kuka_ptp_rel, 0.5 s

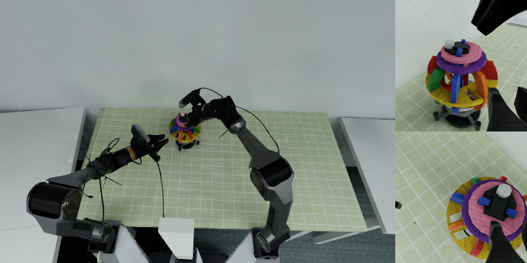R joints 31 109 -102 15 52 -26, 420 -4 222, 39 46 -80, 77 -64 1, 23. L joints -9 84 -32 58 -50 -35, 331 100 192, 61 -75 -24, -78 -63 -1, 19. Camera -128 -32 944, 55 0 -83, 3 -100 2

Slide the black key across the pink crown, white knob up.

R: PTP_REL {A1 -0.08, A2 -0.14, A3 0.29, A4 0.08, A5 -0.08, A6 -0.14}
R: GRIP(22.6)
L: PTP_REL {A1 0.08, A2 -0.20, A3 0.08, A4 0.15, A5 0.02, A6 -0.17}
L: GRIP(17.7)
